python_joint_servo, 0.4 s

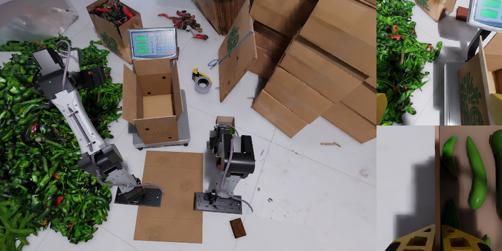R joints 0 103 27 19 0 -1, 330 -181 49, 55 1 -83, 2 -100 1, 3. L joints 37 99 126 -74 24 13, 366 374 471, 74 5 -68, 20 -97 15, 94. Camera -116 -36 1073, 46 2 -89, 8 -100 2
right.servo_j([0.002, 1.789, 0.471, 0.333, 0.003, -0.023])
right.gripper.move(0.003)
left.servo_j([0.641, 1.728, 2.192, -1.297, 0.425, 0.219])
left.gripper.move(0.094)

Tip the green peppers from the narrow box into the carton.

right.servo_j([-0.013, 1.646, 0.508, 0.149, -0.011, -0.038])
right.gripper.move(0.000)
